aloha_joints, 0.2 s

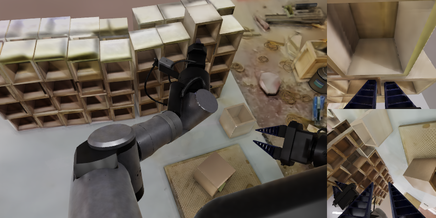R joints 28 -56 13 -128 -52 11 26, 305 -213 179, 73 40 -55, -68 39 -62, 32. L joints -66 15 -73 -61 131 -44 64, 613 -114 311, 93 -36 0, 0 0 100, 14. Camera 51 188 806, 55 -20 -81, -29 -96 4
[-1.157, 0.262, -1.275, -1.073, 2.290, -0.760, 1.110, 0.14, 0.481, -0.976, 0.224, -2.229, -0.908, 0.199, 0.462, 0.31]

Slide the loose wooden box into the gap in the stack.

[-1.157, 0.262, -1.275, -1.073, 2.290, -0.760, 1.110, 0.00, 0.445, -0.814, 0.075, -2.281, -0.832, 0.503, 0.620, 0.31]
